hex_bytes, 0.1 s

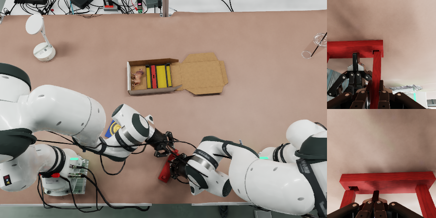R 20 1003 84, -55 78 30, -49 0 -87, 0. L 37 938 127, 65 67 -36, 49 -1 87, 16. Camera 1037, -1 94 34, 100 1 0

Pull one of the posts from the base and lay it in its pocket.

805803804800800800FFF82884E779825860825FF6
